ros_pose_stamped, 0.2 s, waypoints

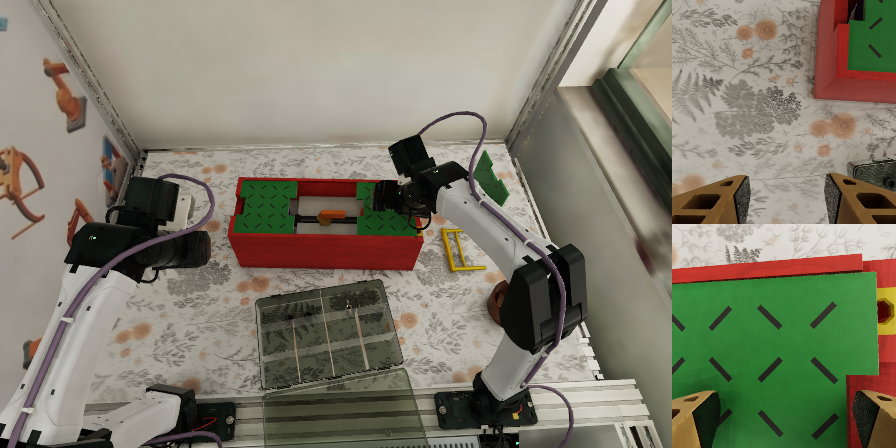R 412 -153 160, 47 10 -88, -9 -98 -15, 69. L 268 269 238, 48 0 -87, 0 -100 0, 40. Camera -102 16 879, 54 -3 -84, -5 -100 1
right_pose: {position: {x: 0.4125, y: -0.1532, z: 0.1596}, orientation: {x: -0.966, y: 0.061, z: -0.241, w: 0.065}}
right_gripper: {position: 0.0689}
left_pose: {position: {x: 0.2678, y: 0.2693, z: 0.2385}, orientation: {x: -0.968, y: 0.001, z: -0.250, w: 0.000}}
left_gripper: {position: 0.0396}

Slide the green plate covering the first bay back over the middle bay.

right_pose: {position: {x: 0.4097, y: -0.1378, z: 0.1567}, orientation: {x: -0.969, y: 0.058, z: -0.233, w: 0.062}}
right_gripper: {position: 0.0698}
left_pose: {position: {x: 0.2680, y: 0.2690, z: 0.2383}, orientation: {x: -0.968, y: 0.002, z: -0.250, w: 0.000}}
left_gripper: {position: 0.0399}
